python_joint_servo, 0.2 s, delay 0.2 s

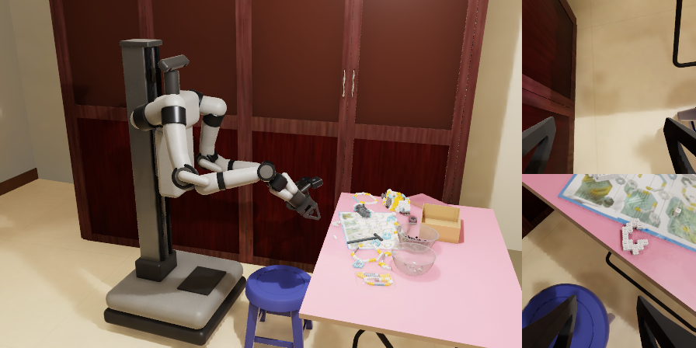R joints -19 20 -18 -97 4 52 -34, 642 -90 45, 52 48 -71, 68 -73 0, 49. L joints 21 16 4 -117 -3 45 -2, 518 279 -88, 73 14 -67, 1 -98 -20, 89. Torso joints 400. Base. Camera 1036 -1748 820, -32 88 -34, 94 34 0
right.servo_j([-0.336, 0.354, -0.320, -1.700, 0.074, 0.900, -0.596])
right.gripper.move(0.049)
left.servo_j([0.369, 0.275, 0.061, -2.044, -0.045, 0.789, -0.028])
left.gripper.move(0.089)
torso.move(0.400)
base.move(0.000, 0.000, 0.000)

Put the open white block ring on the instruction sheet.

right.gripper.move(0.048)
base.move(0.019, 0.004, 0.000)
